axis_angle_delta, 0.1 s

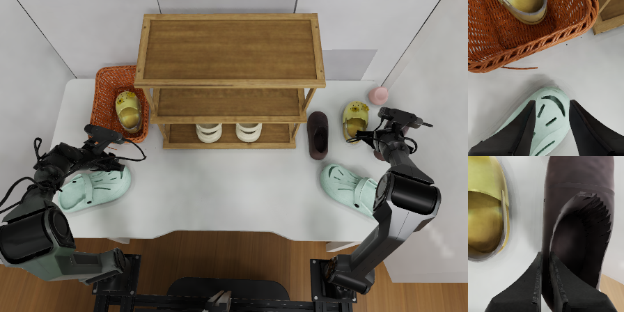R 409 -480 77, 34 -28 -90, -39 -91 13, 6. L 308 368 125, 33 -10 -94, -29 -96 0, 36. Camera -25 -31 1021, 37 2 -93, 4 -100 -1

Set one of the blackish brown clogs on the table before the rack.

right position: 0.0 0.4 0.1; rotation: 0.38 -0.54 -0.75 0.3; gripper: 0.0
left gripper: 3.6
